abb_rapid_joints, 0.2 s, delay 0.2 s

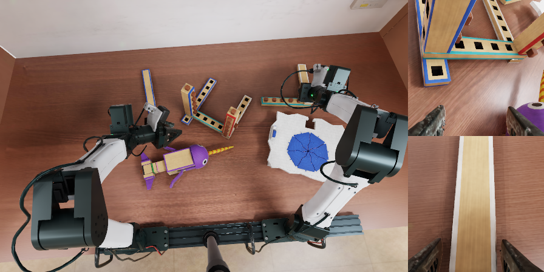R joints -20 123 74 -2 -9 -10, 499 -399 24, 64 -7 -77, -10 -99 0, 46. L joints 0 98 45 -4 53 22, 346 115 82, 32 -80 -51, -71 -56 44, 46. Camera 72 31 786, 32 -2 -95, -7 -100 0
T_ROB_R: MoveAbsJ [-20.4,122.8,73.8,-1.9,-9.4,-10.1], vmax, fine, tool0;
T_ROB_R: g_MoveTo 45.8;
T_ROB_L: MoveAbsJ [0.0,98.2,44.7,-3.7,53.1,21.6], vmax, fine, tool0;
T_ROB_L: g_MoveTo 45.8;

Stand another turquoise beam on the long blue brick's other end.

T_ROB_R: MoveAbsJ [-20.4,122.8,73.6,-1.8,-9.4,-10.1], vmax, fine, tool0;
T_ROB_R: g_MoveTo 42.2;
T_ROB_L: g_MoveTo 46.4;
